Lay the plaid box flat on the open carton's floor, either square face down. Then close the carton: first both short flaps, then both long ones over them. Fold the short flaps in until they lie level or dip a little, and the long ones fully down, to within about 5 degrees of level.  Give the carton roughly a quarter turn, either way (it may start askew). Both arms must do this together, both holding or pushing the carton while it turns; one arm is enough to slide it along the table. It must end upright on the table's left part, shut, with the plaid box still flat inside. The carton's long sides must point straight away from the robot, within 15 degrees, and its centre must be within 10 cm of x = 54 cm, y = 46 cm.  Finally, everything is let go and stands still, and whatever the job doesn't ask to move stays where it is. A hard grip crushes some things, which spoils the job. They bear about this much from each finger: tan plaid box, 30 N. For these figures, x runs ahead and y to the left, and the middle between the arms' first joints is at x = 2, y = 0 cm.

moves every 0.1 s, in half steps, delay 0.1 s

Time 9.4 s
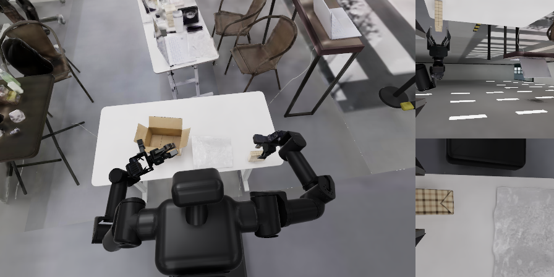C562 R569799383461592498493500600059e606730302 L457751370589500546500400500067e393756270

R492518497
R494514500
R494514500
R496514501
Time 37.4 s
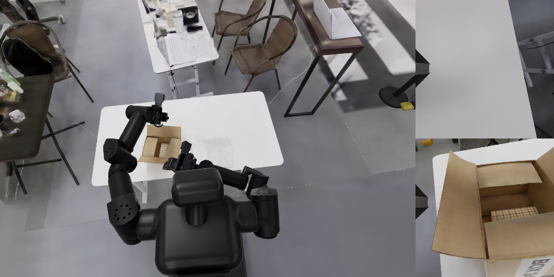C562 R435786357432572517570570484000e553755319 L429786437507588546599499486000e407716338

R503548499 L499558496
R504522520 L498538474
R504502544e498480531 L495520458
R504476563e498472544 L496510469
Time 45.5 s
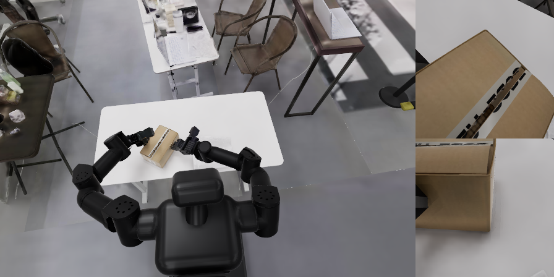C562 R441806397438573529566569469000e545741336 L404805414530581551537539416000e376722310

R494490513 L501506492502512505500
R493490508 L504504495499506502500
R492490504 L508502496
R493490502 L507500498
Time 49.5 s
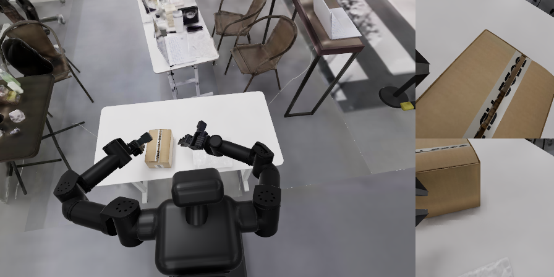C562 R455797399437573528570569479020e560735339 L397796396505585552558540429000e366715298

R547482493506500496500 L507454509498508506500
R549484494506500494516 L525472507497510508515
R562480487509502493515 L546482503492514510515
R571478491510504491510e561500470 L561478506493516508512
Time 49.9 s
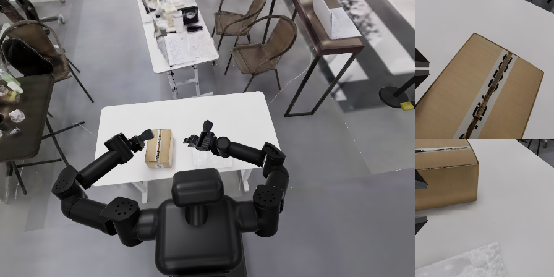C562 R465791397440573532572567484036e571733336 L400789396504588547550539423007e367712301

R562484487509502493513e553500470 L564484505492514510519
R555486487509500493511 L570490505492514510517
R549492492507502492507 L566492506495514509511
R549492492509502493512 L562494505495514509518
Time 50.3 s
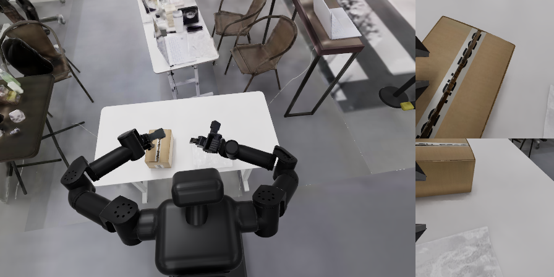C562 R476787395443573538575565488051e581732332 L414788396502591541539537415029e372713310

R555494487511502491511 L569494503492516510516e539508547
R552496491509502493507 L564494503493514508511e537508545
R551498488507502492512 L564496503493514508519
R555494487510502491510 L566494506492514510517
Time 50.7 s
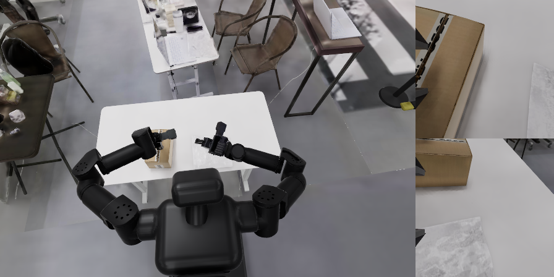C562 R484785393446572543578563492061e588730328 L425788396501593536529534410045e378714318

R551496488508502490507 L561492506495514509511
R551496486508502490512 L559496506494514511519
R556494485510502491511e538492464 L564502505492514512517
R551498488509502493507e533494467 L559500506492514510512
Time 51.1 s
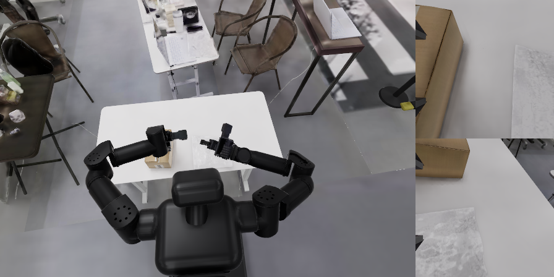C562 R494782390451572549581558497076e596726323 L440788395497596529516529406070e388712328

R553496489509502493511 L532526507492514510506
R562492487511502491510 L513554506491518514500
R549494492509502493507 L504546501492512510500
R549496487507502492512 L497546503496506505500
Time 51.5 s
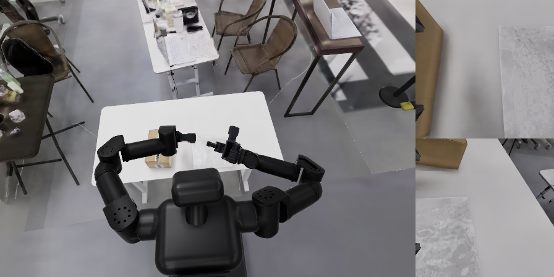C562 R504780388454570555584555501089e603723316 L447795395493597522503523403080e396712335

R558492486510502491511 L493558508
R548496489507502492508 L494552500
R542498489507502492509 L488544498
R544496488509502493507 L482546502
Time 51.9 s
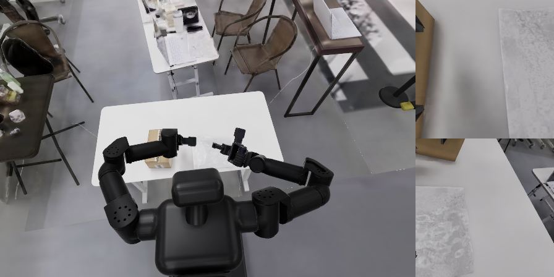C562 R512778386457569559586551503100e608719312 L446804395492597521501521402080e399716335

R535500491504502495505 L466534499
R516504497 L458512500
R506504500 L440498507
R506504500 L430496505
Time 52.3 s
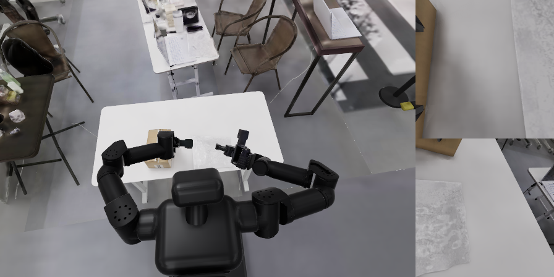C562 R517777385459567562587548505106e610716308 L441811395492597521501521402080e397718332

R506504500 L439496506
R506504500 L441496505
R506504500 L434494507
R504504501 L437494506
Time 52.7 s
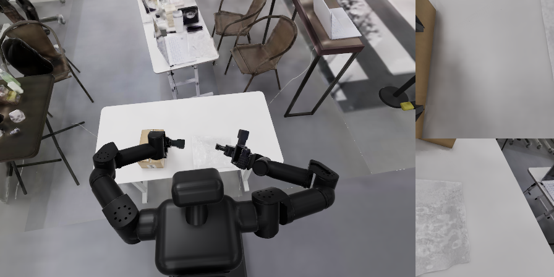C562 R517777385459567562587548505106e611716308 L429811395493598521500521402080e390716328

L439494506
L432496506
L434496507
L435496505
